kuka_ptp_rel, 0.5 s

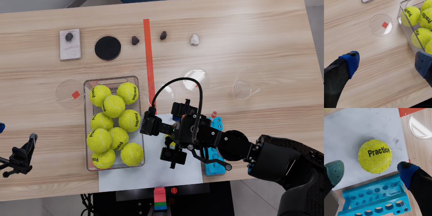R joints 34 32 -71 101 36 8 -73, 220 -48 99, 12 16 -98, 94 -32 6, 73. L joints -1 -106 59 105 -79 -9 -19, 240 305 207, 69 -29 -67, -39 -92 0, 73. Camera 128 -10 816, 22 -2 -97, -9 -100 0

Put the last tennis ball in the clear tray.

R: PTP_REL {A1 -0.07, A2 0.51, A3 0.01, A4 -0.16, A5 -0.11, A6 1.05, A7 0.07}
L: GRIP(72.6)
